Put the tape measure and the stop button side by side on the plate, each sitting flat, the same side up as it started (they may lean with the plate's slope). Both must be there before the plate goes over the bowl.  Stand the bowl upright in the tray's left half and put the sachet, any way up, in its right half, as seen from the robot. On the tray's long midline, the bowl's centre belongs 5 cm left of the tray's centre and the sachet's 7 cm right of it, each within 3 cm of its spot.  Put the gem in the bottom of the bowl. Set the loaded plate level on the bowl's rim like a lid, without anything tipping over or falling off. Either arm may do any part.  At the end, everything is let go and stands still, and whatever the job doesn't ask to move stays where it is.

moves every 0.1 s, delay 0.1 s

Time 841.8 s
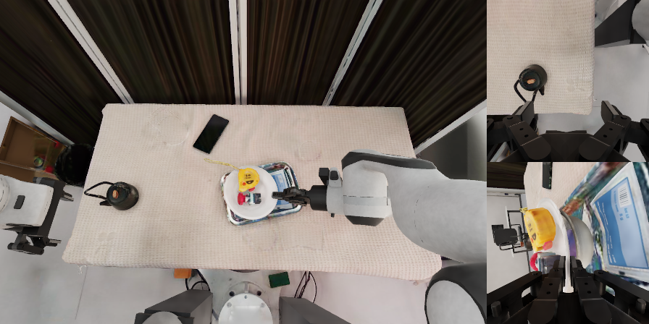C568 R524705304413546517545589491006e571570238 L399648276500600500494500400085e438565164

R501506502
R501502502
R502499501
R502499500
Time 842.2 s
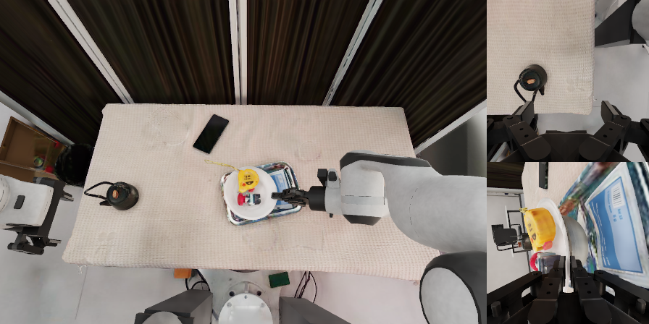C568 R524707304413546517545589491006e572572241 L399648276500600500494500400085e438565164

hold
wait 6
R501499500500500501516
R501499500500500501516
R501499500500499501515
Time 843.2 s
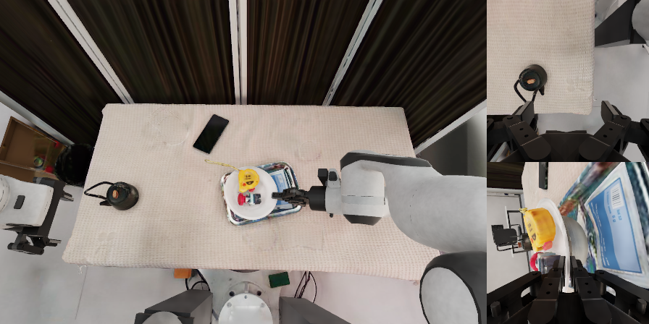C568 R525707304413546518545589491016e572572241 L399648276500600500494500400085e438565164

R500499499500499501506
R499499498
R499499497
R499499497
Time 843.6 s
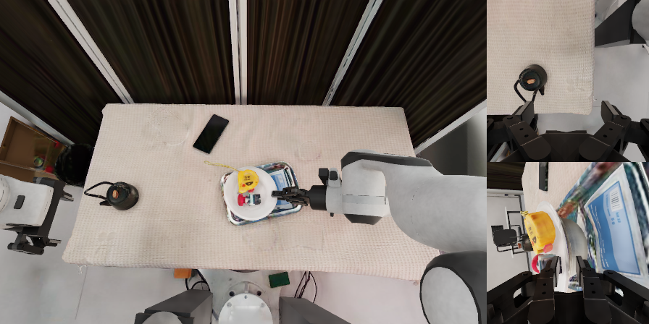C568 R525707305413546518545589491022e572572241 L399648276500600500494500400085e438565164

R498499497
R499499497
R499500497
R499500497
R506497496
R513493495
R520489493
R525485492
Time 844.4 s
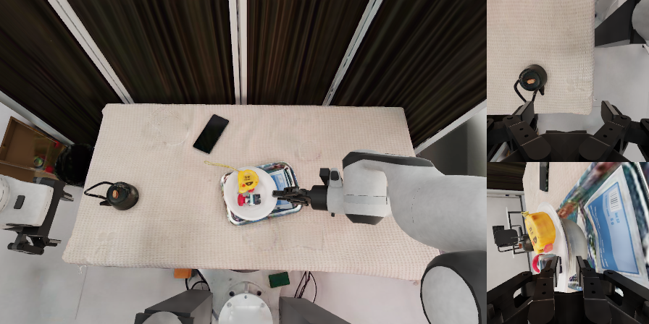C568 R527706305413545518544589491022e573571240 L399648276500600500494500400085e438565164

R526478490500499500540
R525472489499499500540
R523465487498499500540
R521460485497499500540
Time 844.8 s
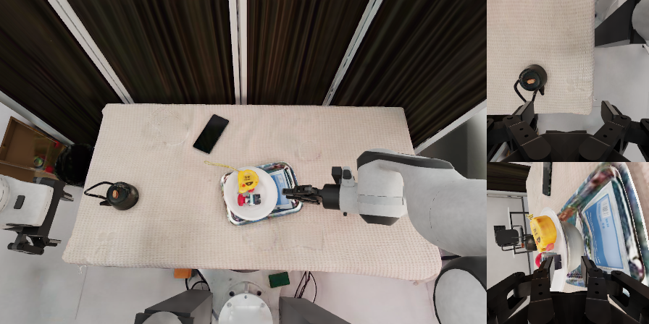C568 R535701305412544519544590493043e574569236 L399648276500600500494500400085e438565164

R517464485497499499540
R513469485497499499534
R507480485497499499525
R502488486496499500516
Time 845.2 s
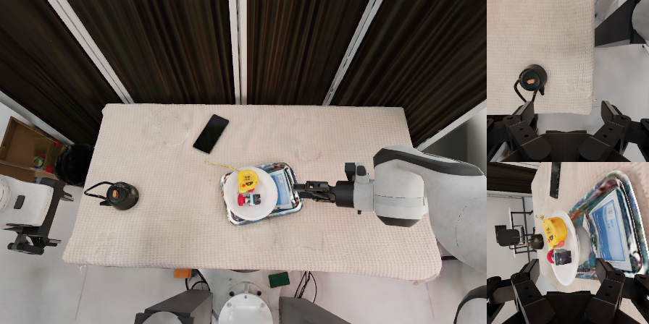C568 R540693305413545519545589494077e574565230 L399648276500600500494500400085e438565164

R500494486496499500507
R499496487496499500500
R500497488496499500500
R500496489497499500500
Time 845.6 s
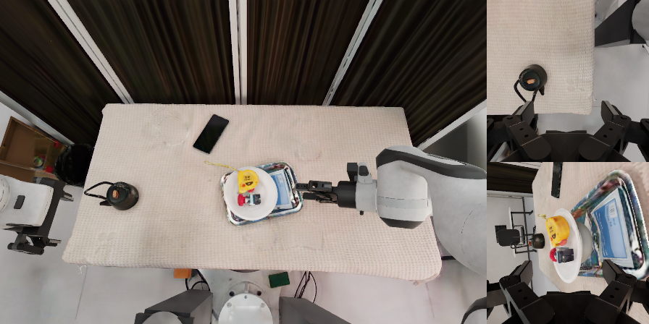C568 R540692304413545519544589493085e574564228 L399648276500600500494500400085e438565164

R500496490497499500500
R500496490497499500500
R500496490497499500500
R500496490497499500500
R500496490497499500500
R500496491
R501496494
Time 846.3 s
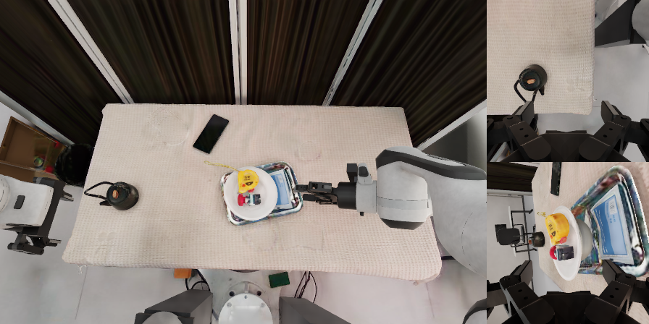C568 R540692302412545518544589492085e574564228 L399648276500600500494500400085e438565164

R500497496
R500498498
hold
hold
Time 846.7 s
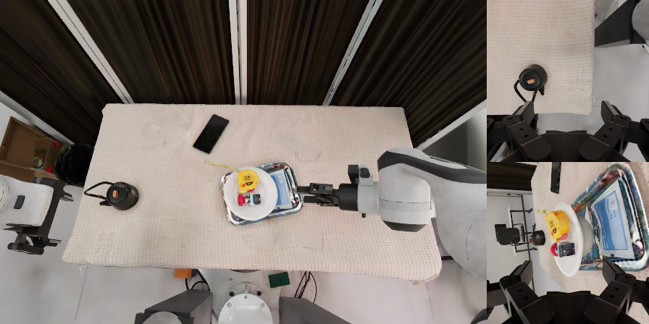C568 R540691301413545517544589491085e574563226 L399648276500600500494500400085e438565164

hold
hold
hold
hold
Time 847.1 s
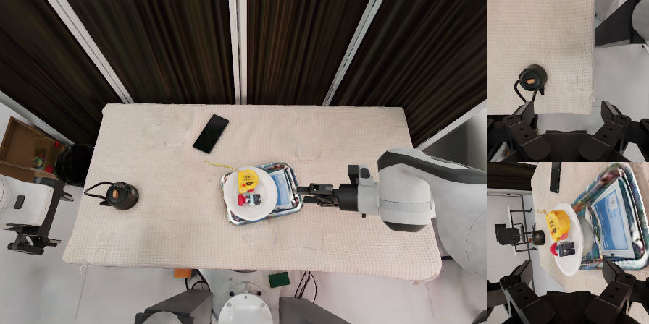C568 R540691301413545517544589491085e574563226 L399648276500600500494500400085e438565164

hold
hold
hold
hold
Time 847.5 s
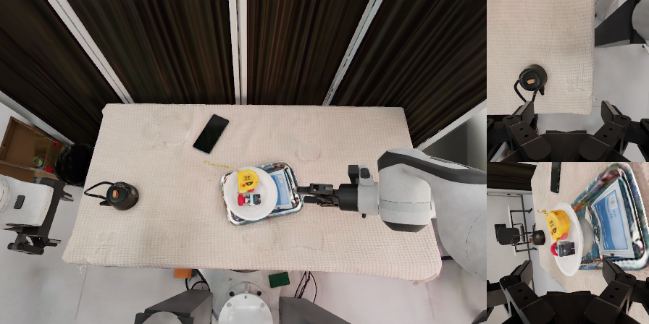C568 R540691301413545517544589491085e574563226 L399648276500600500494500400085e438565164

hold
hold
hold
hold
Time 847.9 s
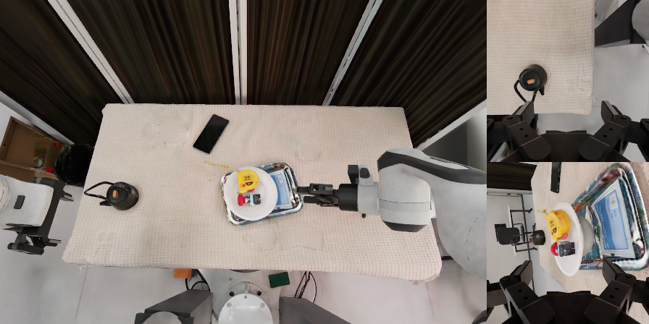C568 R540691301413545517544589491085e574563226 L399648276500600500494500400085e438565164

done
